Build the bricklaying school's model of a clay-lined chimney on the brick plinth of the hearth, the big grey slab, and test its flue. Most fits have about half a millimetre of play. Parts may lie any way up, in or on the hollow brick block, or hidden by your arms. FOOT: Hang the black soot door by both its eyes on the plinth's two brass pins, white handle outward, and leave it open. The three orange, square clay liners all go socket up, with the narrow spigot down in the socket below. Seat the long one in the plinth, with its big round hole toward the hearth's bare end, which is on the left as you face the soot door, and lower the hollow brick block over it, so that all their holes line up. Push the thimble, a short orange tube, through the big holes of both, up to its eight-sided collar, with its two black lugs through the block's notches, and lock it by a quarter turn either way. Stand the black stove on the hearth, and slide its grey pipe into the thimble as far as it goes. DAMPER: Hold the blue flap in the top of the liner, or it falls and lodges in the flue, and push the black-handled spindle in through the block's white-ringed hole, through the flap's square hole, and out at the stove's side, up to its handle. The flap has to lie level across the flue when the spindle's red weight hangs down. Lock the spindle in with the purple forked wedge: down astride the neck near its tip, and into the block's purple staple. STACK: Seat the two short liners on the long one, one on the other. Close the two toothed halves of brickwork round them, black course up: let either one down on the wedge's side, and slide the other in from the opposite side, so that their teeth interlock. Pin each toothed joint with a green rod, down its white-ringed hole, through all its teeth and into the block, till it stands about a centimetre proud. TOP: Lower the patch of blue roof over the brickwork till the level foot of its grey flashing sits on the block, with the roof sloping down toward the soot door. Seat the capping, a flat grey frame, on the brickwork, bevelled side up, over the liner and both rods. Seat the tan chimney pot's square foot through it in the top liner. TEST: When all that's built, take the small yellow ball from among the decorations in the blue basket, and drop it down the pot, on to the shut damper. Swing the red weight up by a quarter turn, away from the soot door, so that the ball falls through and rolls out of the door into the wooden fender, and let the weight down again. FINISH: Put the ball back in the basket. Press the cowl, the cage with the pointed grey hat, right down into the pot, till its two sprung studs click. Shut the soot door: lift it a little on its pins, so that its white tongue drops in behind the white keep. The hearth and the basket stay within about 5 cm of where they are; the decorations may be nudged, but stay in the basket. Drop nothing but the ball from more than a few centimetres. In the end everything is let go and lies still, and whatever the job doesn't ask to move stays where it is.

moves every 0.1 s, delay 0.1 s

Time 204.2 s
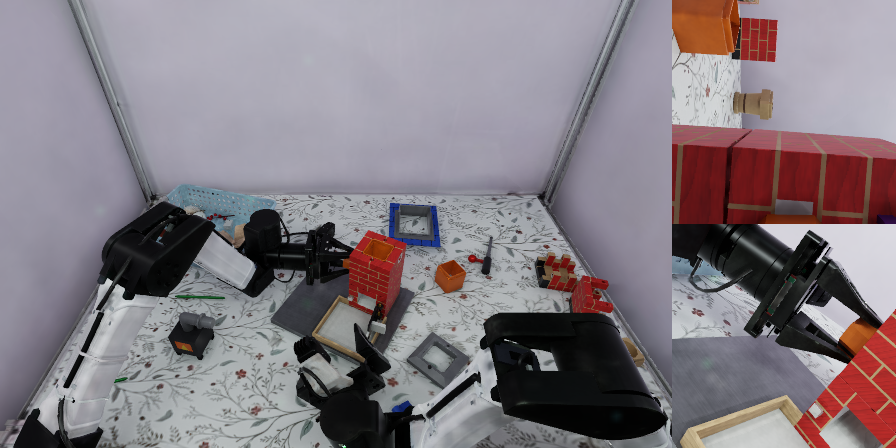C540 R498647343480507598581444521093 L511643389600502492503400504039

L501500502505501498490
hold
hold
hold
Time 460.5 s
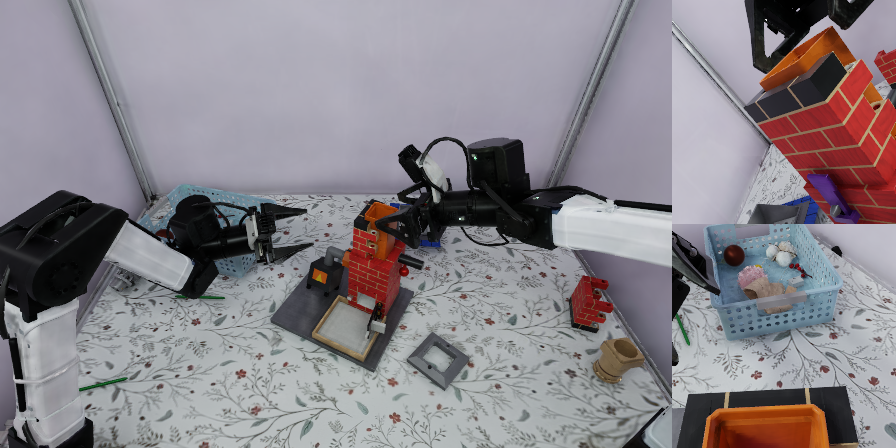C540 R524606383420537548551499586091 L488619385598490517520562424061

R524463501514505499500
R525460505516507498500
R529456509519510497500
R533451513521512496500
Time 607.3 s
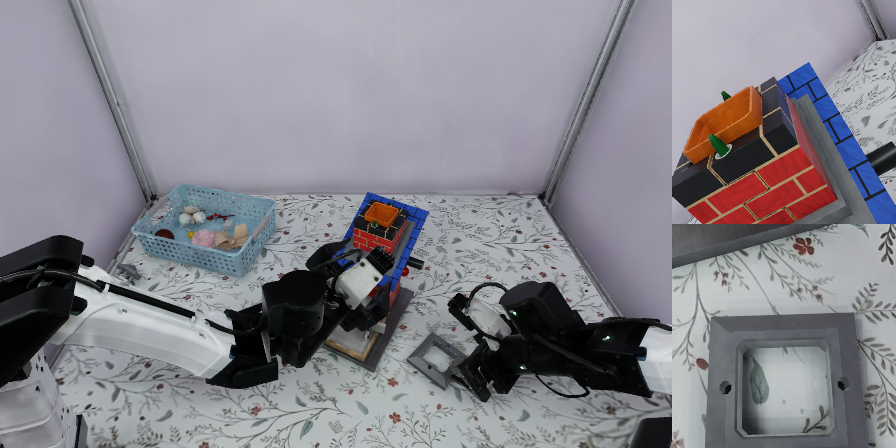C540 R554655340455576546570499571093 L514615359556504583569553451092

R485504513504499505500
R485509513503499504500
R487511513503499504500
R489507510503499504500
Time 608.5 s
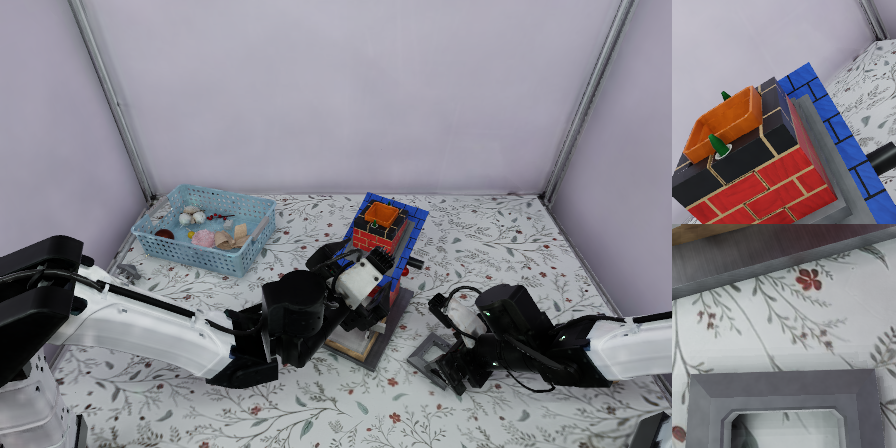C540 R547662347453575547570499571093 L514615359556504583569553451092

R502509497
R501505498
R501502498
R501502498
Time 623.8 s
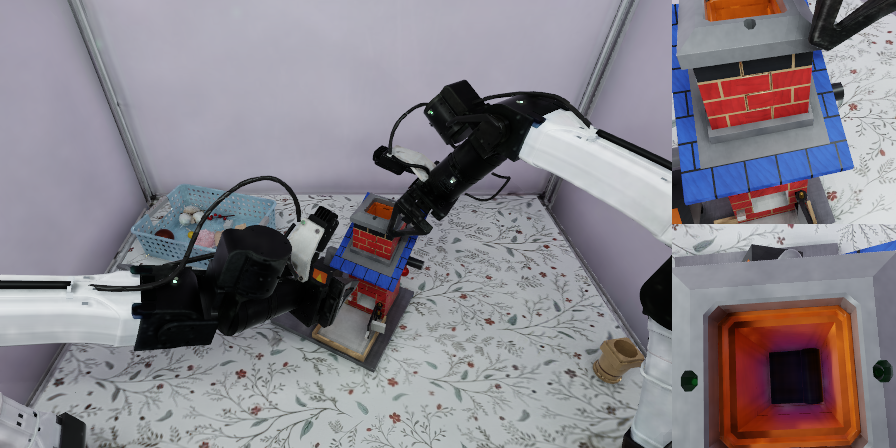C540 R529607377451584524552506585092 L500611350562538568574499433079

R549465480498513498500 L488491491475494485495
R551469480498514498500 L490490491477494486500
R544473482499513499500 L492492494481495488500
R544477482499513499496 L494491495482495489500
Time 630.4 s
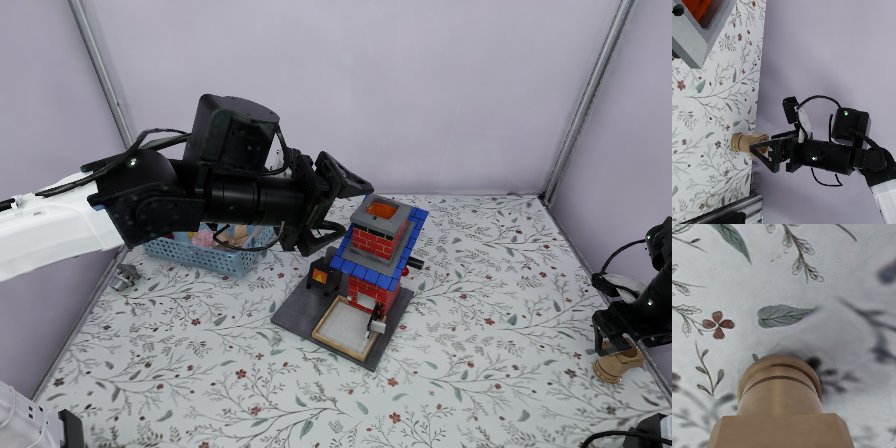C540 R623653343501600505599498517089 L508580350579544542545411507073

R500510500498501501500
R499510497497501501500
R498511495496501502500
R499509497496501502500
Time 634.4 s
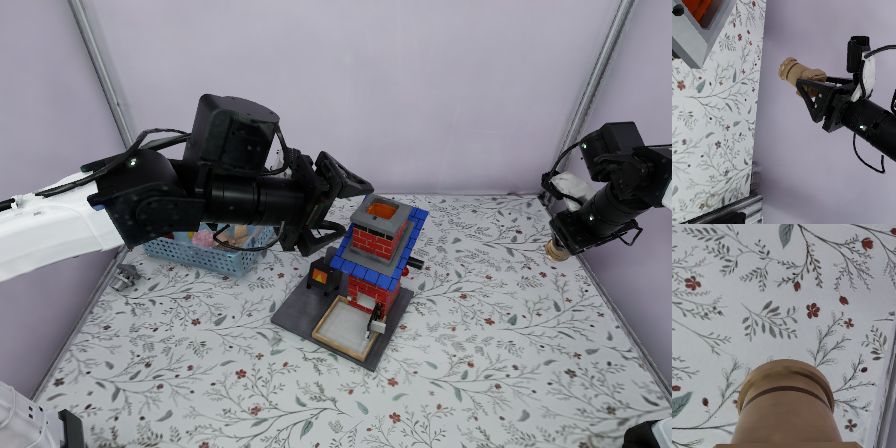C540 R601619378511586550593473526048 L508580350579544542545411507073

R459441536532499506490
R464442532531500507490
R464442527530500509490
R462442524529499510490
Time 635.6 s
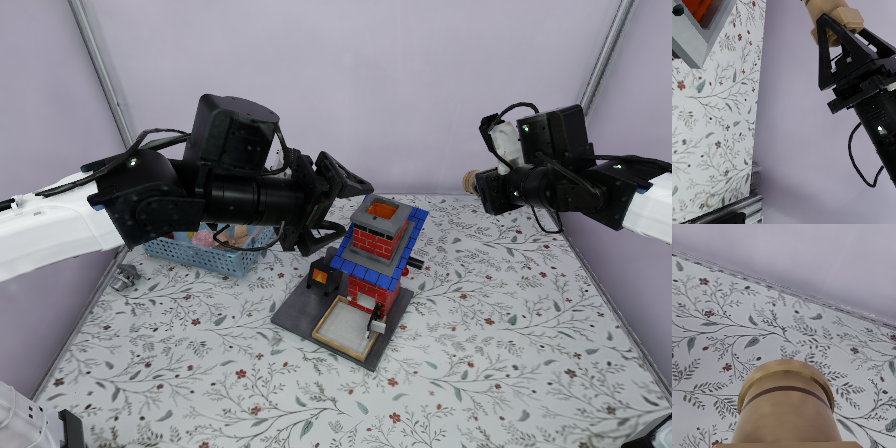C540 R563597390488550586594479526048 L508580350579544542545411507073

R463450496522498519490
R468453495521498518490
R466450491521498520490
R466449488521497522490
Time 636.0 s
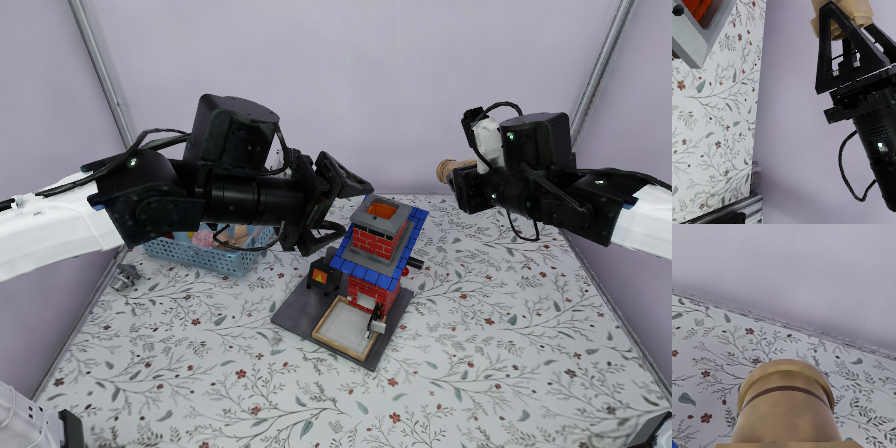C540 R551592388479538590595486528048 L508580350579544542545411507073

R471451488520498521490
R471450483519497523490
R471450481519497525490
R477453482517497524490
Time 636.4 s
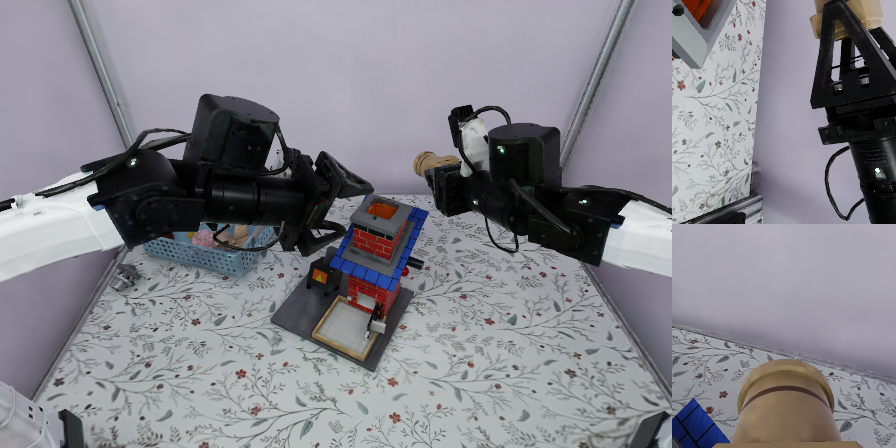C540 R541588384470526592595495532048 L508580350579544542545411507073

R476453478517496526490
R477453475516496528490
R483455477515497525490
R481456471515495527490
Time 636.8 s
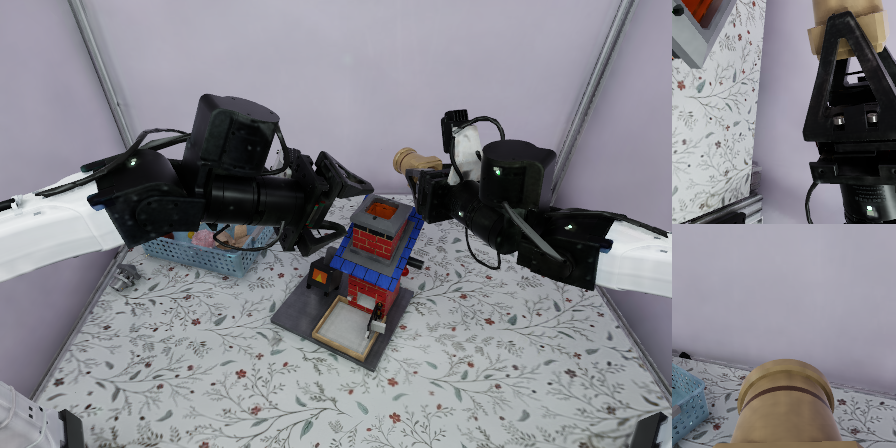C540 R531584378462513592592507538048 L508580350579544542545411507073

R484456469514495530490
R490460474512497526490
R489462469512495528490
R493465467512495530490
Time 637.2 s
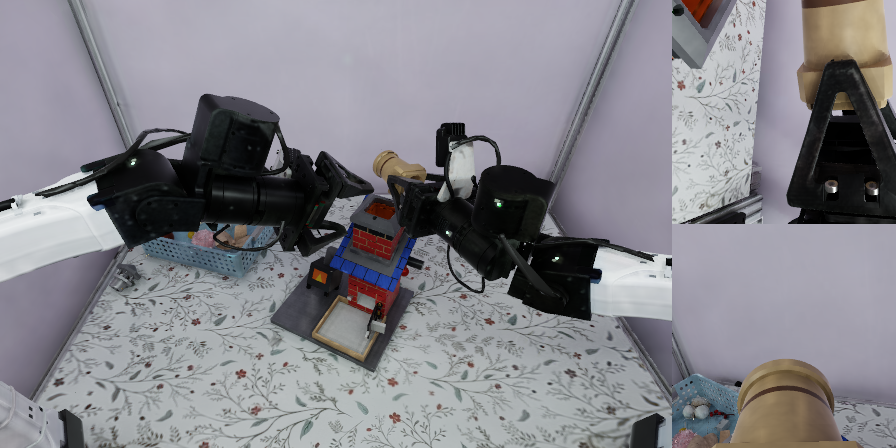C540 R524582370455500589588519544048 L508580350579544542545411507073

R494478461510493530490
R495484459509492528490
R501479470508495524490
R506479478507497520490
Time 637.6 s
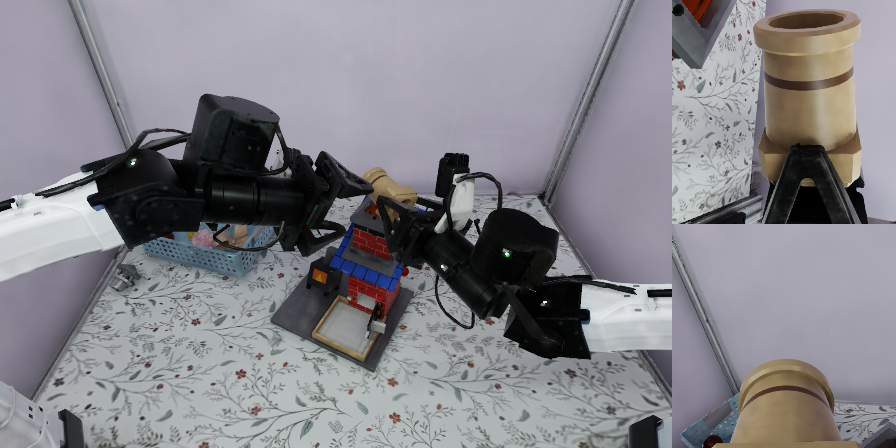C540 R519586360449490585580530551048 L508580350579544542545411507073

R507481484506498517490
R506489485504498513490
R505492486503497511490
R504489487503498510490
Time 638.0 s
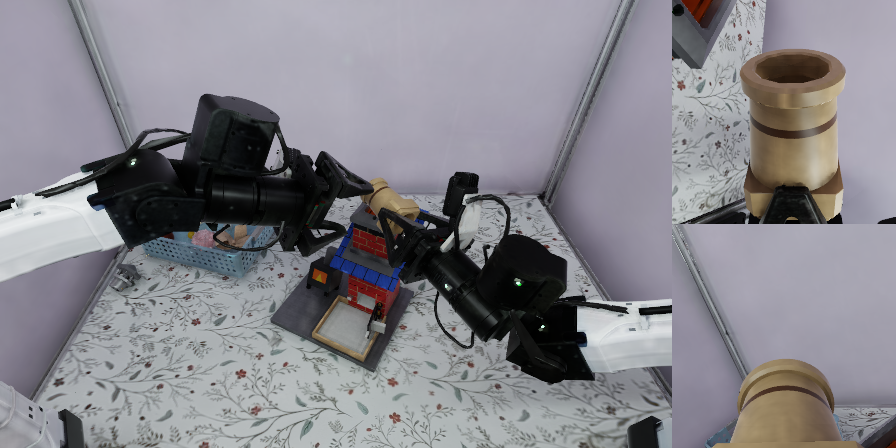C540 R519587356448484584577536554048 L508580350579544542545411507073

R504489490503498509490
R503488491503498508490
R503489492503498507490
R502490492503498506490
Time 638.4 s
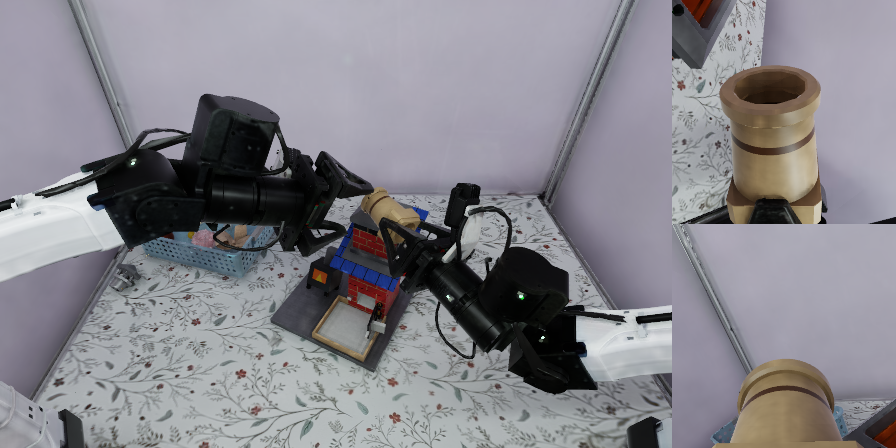C540 R520590354448484584576537554048 L508580350579544542545411507073

R501491492503498505490
R501489493503498506490
R501487494503499506490
R502485495503499506490
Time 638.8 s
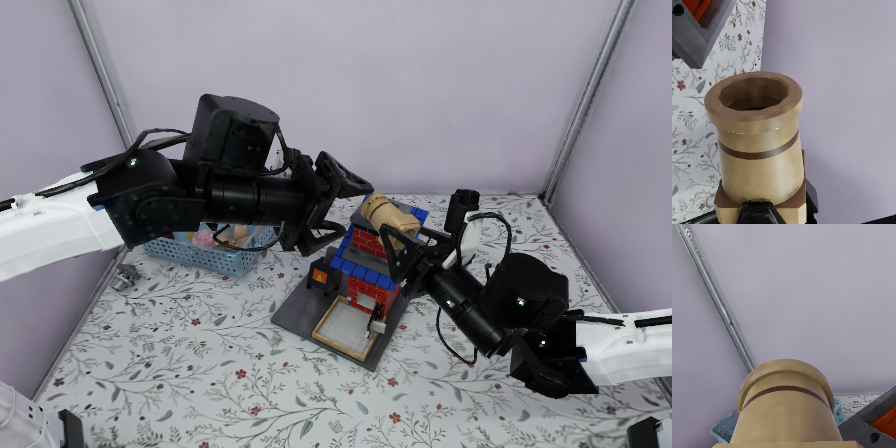C540 R520592353447485583576536555048 L508580350579544542545411507073

R501485495503499506490
R502485495503499506490
R502485495503499506490
R502486496503499506490
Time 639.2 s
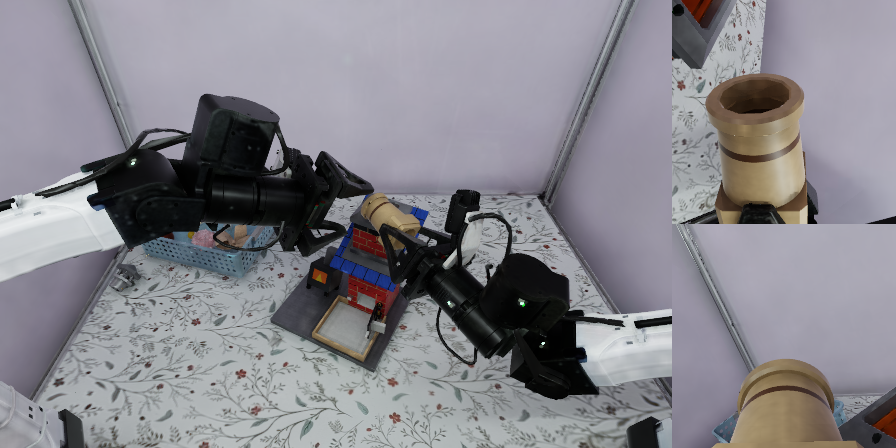C540 R520591353447484583575537555048 L508580350579544542545411507073

R502489497502499504490
R502492498502500503490
R501496499
R501497499
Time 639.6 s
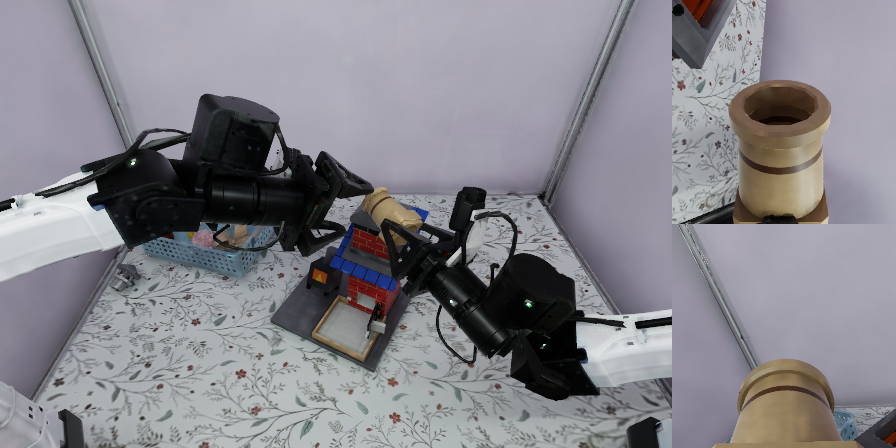C540 R520588352447480583573539556048 L508580350579544542545411507073

hold
hold
hold
R499502500
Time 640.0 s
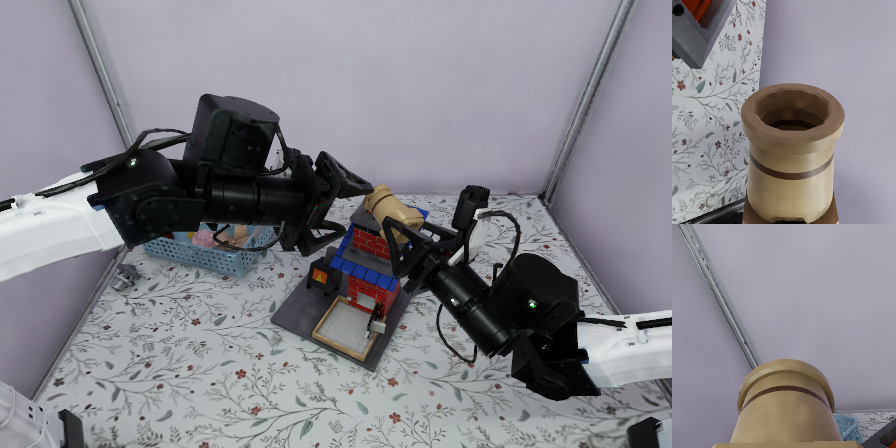C540 R520587352447479582572540556048 L508580350579544542545411507073

R499502500
R499502500
R499502500
R499502501
R499502501
R499502501 L504500502501500499500
R499502500 L508499504
R499502501 L516502508501500499507
R499502501 L524506510501500499507
R499502500 L529507512501501499506
R499502501 L527505510
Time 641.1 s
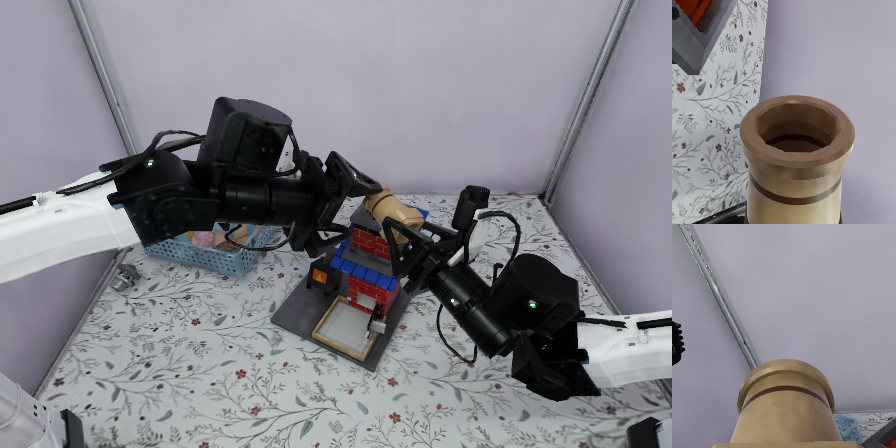C540 R520587352447479582573539556048 L512582352579545542546412508080

R499502500 L522500507502501497500
R500502501 L518497504502501497500
L516495503502501497500
L515496503502500497500
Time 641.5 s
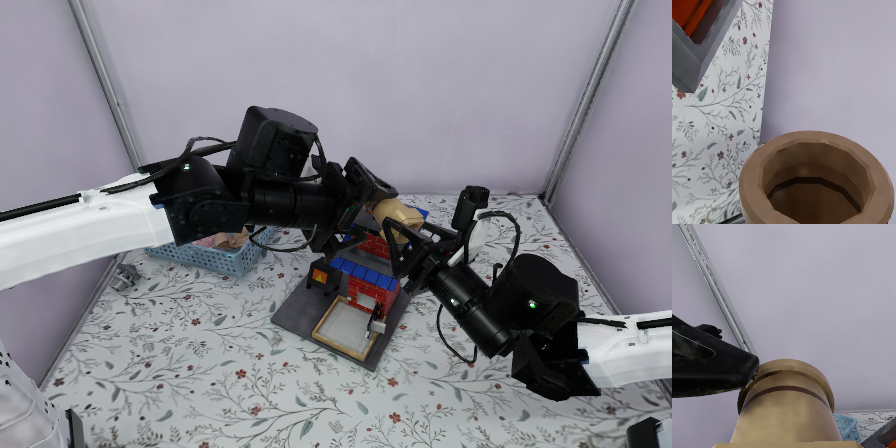C540 R520588352447479582573539556048 L517586355579545542547412508081

L514498503
L513499502
L513499502501500499500
L513500502
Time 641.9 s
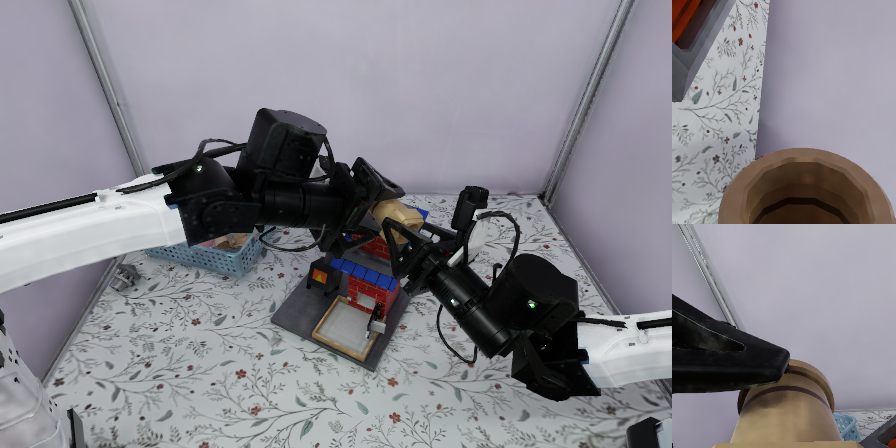C540 R520588352447479582573539556048 L519587356579545542546412508081

L511498502
L508498500
L506496500
L506495500
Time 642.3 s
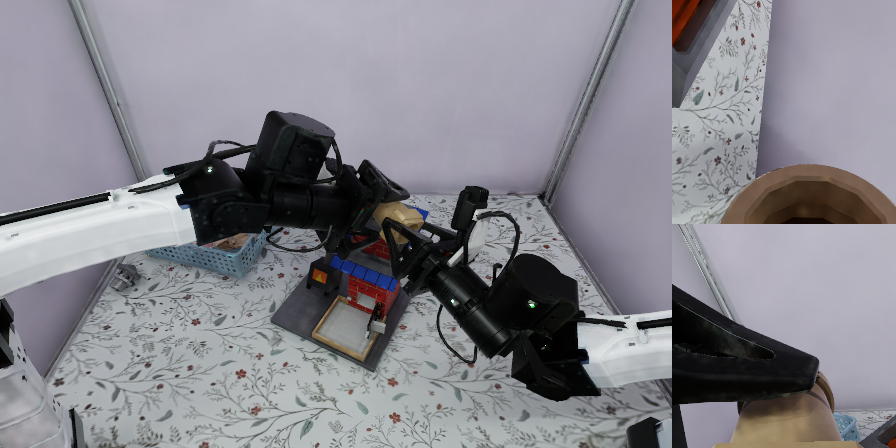C540 R520588352447479582573539556048 L521588357579546541547412508081

L506494500
L506494500
L505495499
L503497500
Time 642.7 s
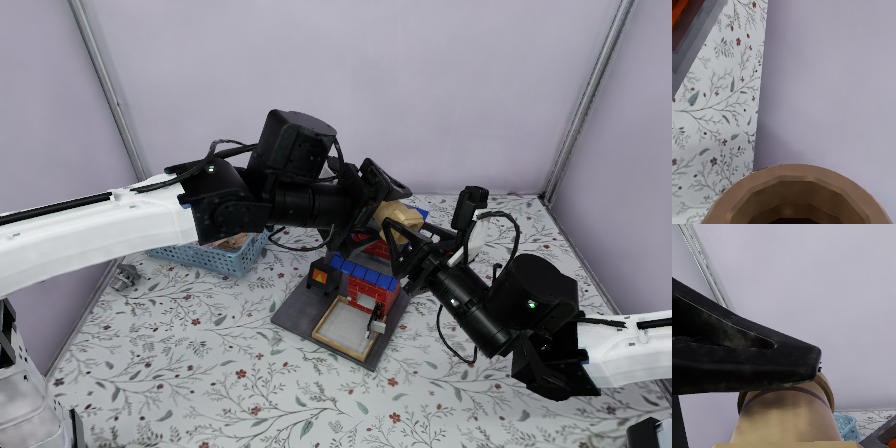C540 R520588352447479582573539556048 L522587357579544542546411507081

L501499500
hold
hold
hold
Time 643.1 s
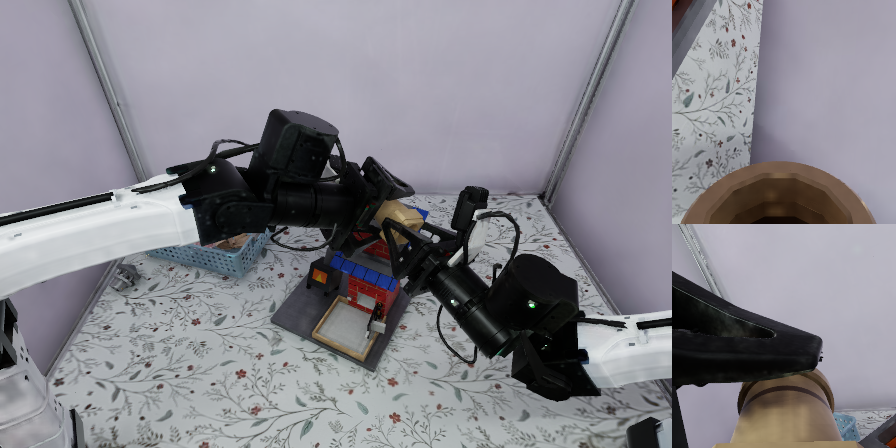C540 R520588352447480582573539556048 L522586357579544542545411506081

L500501500500500500460
L500501500500500500460
L500501500500500500464
R499501499 L500499500500501500486
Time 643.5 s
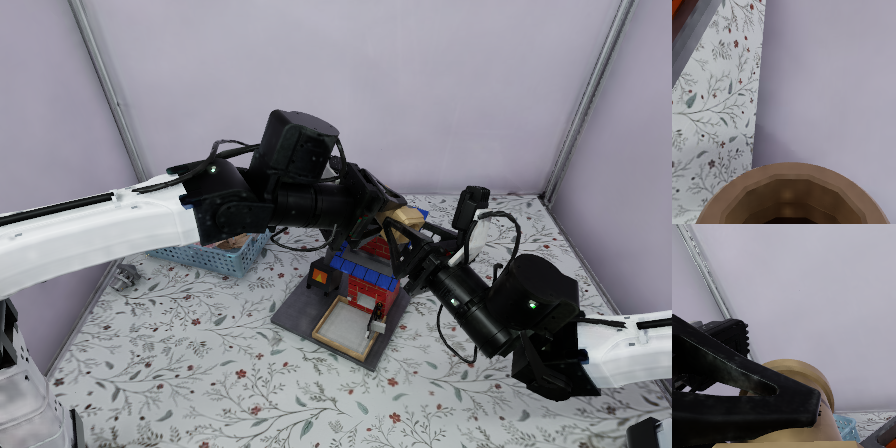C540 R520588352448479583573539556048 L522587357579544543546411507045

L500499500500501500486
L500499500500501500487
hold
L501499498
R499501500499500499514
R499501500499500499514
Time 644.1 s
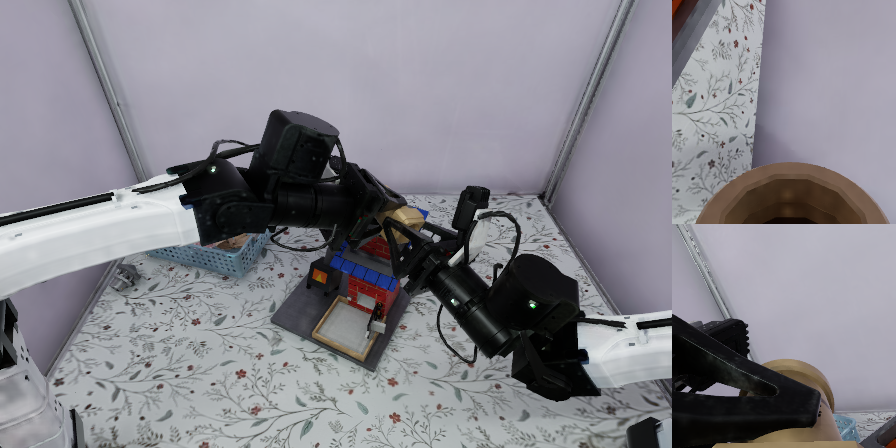C540 R520588352448479583573539556048 L522587357579544543546411507045

R499501500499500499513
hold
R504497498501501502500
R507496497501502502500
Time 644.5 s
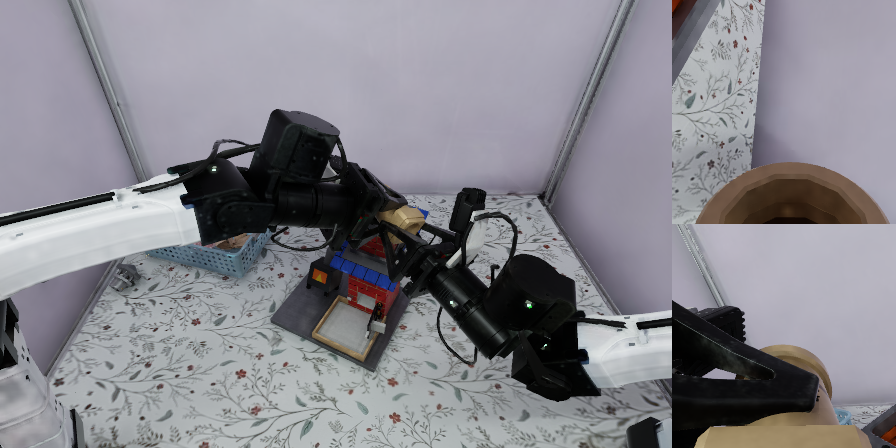C540 R520589352447481583574538556061 L522587357579544543546411507045

R512498490501502502500
R517500483501503502500
R519504478499501501500
R518507478498500501500
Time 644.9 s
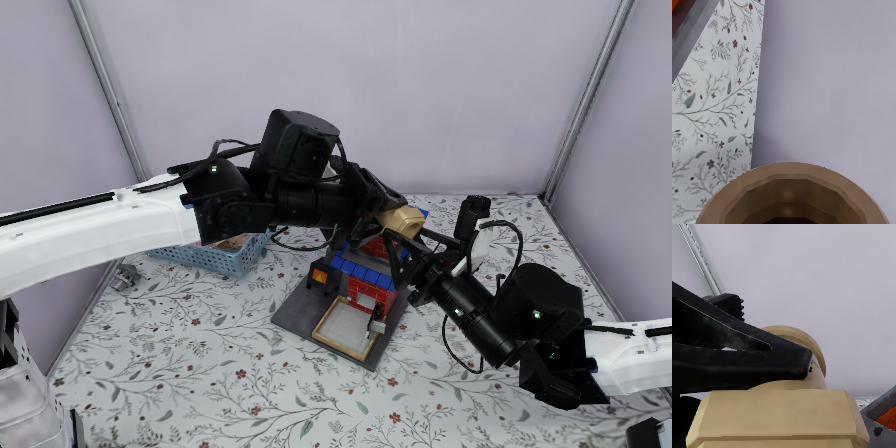C540 R522591349447482583574538556061 L522587357579544542546411507045

R518513486495501499500
R518521494491502497500
R516523497488504497500
R516522496486504497500
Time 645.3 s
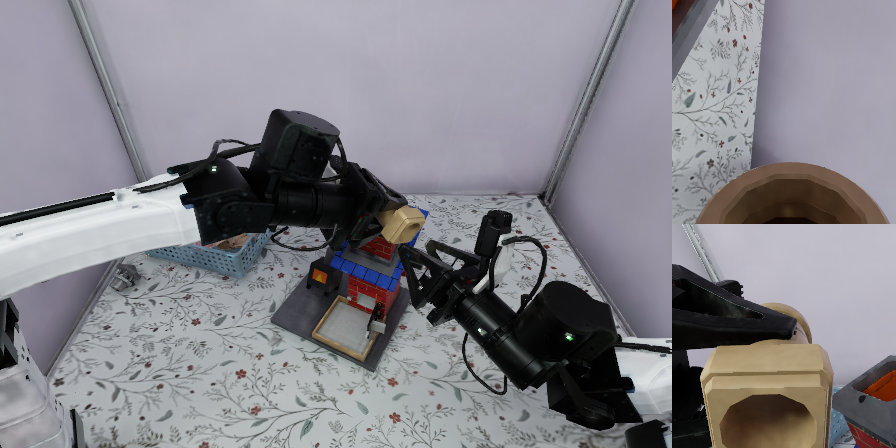C540 R527593344446486583574540554061 L523587357579544542546411507045

R510517492487501499500
R507515490487498501500
R505513497490498502500
R505513505491498502500
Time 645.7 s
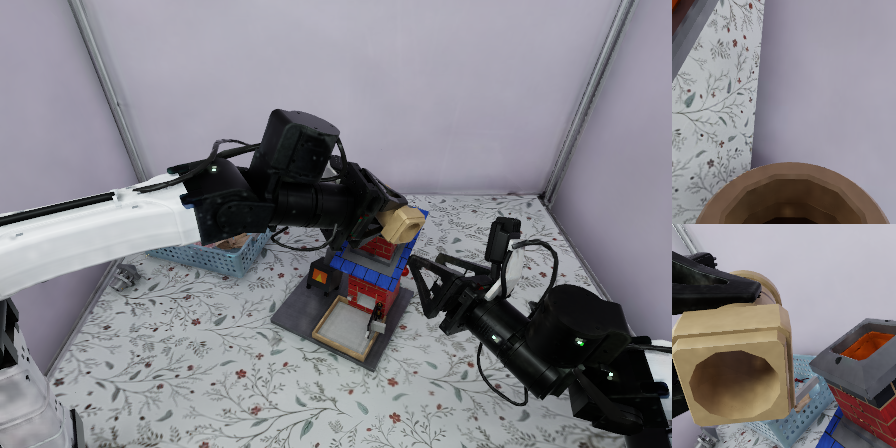C540 R530596341446495584574545550061 L523587357579544542546411507045

R505514513493498502500
R505514519495498502500
R506515521496499502500
R504515521497498501500
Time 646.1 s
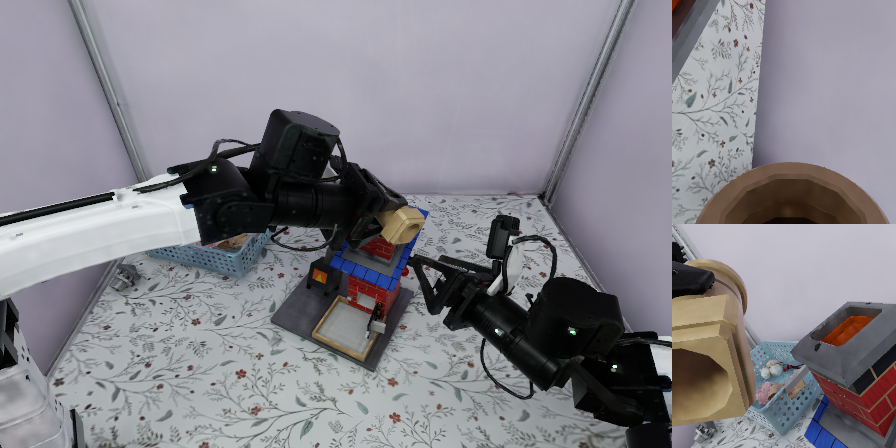C540 R532599345446500584573549547061 L522587357579544542546411507045

R503515521497497501500
R502513522498497502500
R502510522499497503500
R501508522500497504500
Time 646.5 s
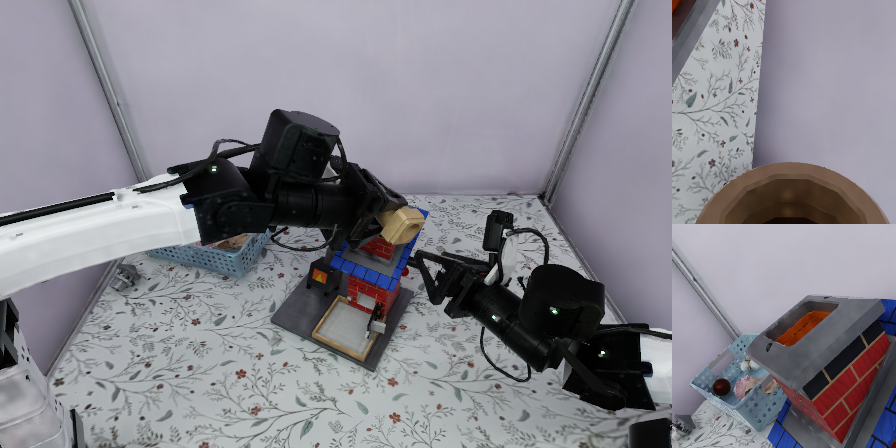C540 R535605353447505585575549545061 L522587357579544542546412507045

R502507522500498504500
R503507523500498504500
R505506521500499504500
R506506521500500504500
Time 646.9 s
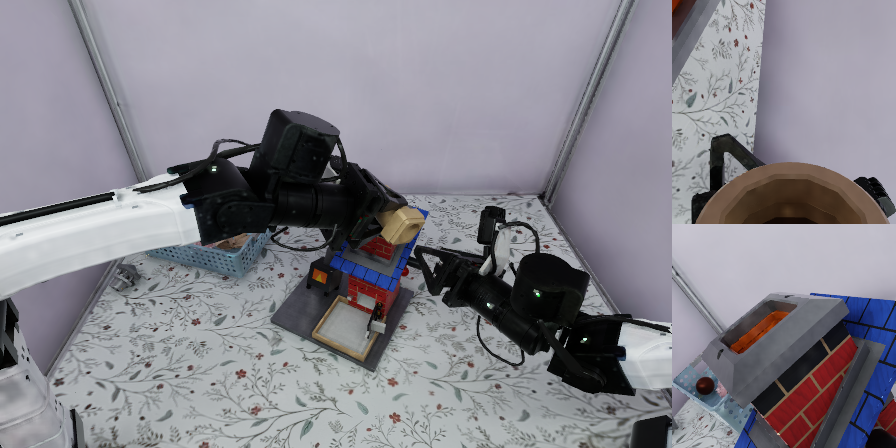C540 R536610361447508585576549543061 L522587357579544542546412507045

R506504515501501504500
R505502512501501503500
R502498506502500504500
R501495504502500504500
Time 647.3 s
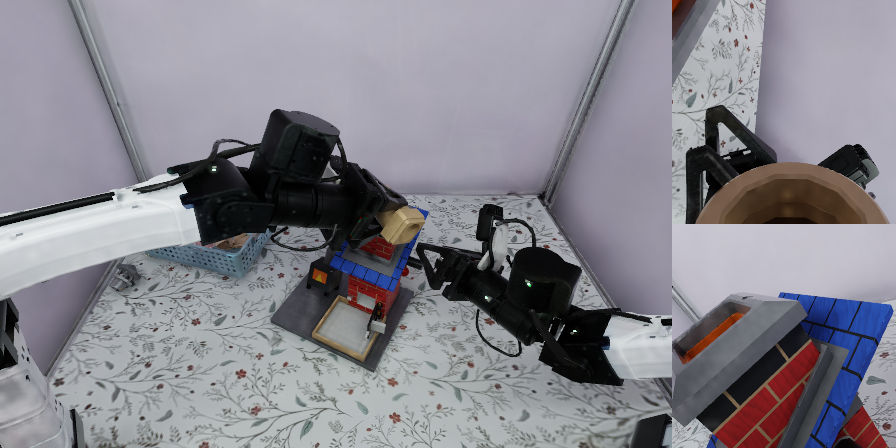C540 R539613365449510585577549541061 L522587357579544542546412507045

R500494502502500504500 L496502503503499504490
R501495502502500504500 L494504505507499509490
R501495502502500504500 L493499510512499514490
R501495502502500504500 L493495515516499517490
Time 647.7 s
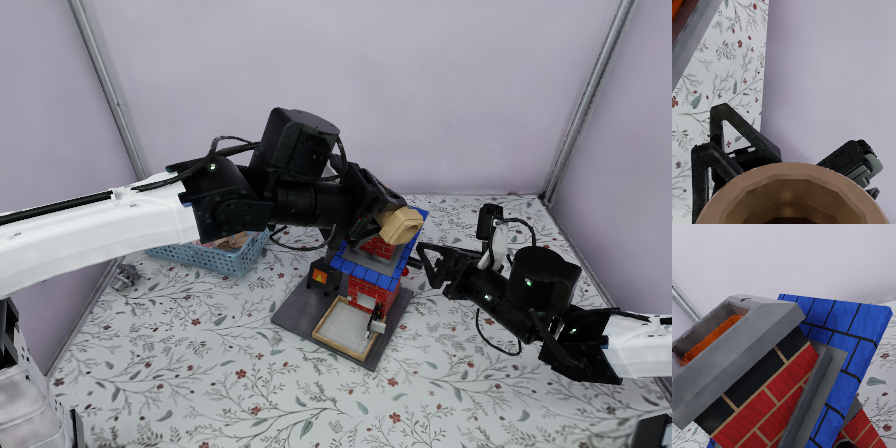C540 R539613366448509585577550541061 L522586357578546543549413504045

R501496502502500503500 L495491521520498518490
R500497501 L497495525521497520490
R500498500 L498499527522496521490
L499499528523496521490
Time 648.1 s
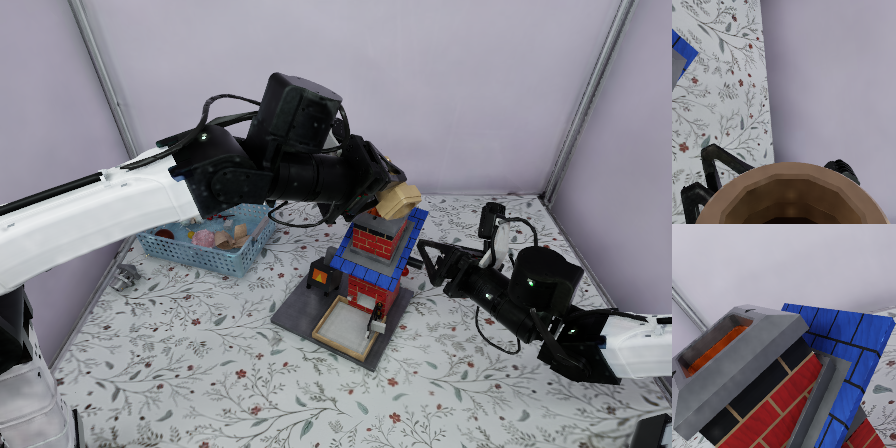C540 R539612366448506585575551542061 L521577361574544551557419487045

L499501527523496520490
L500501528524496520490
L501502528524496519490
L501503529525495519490
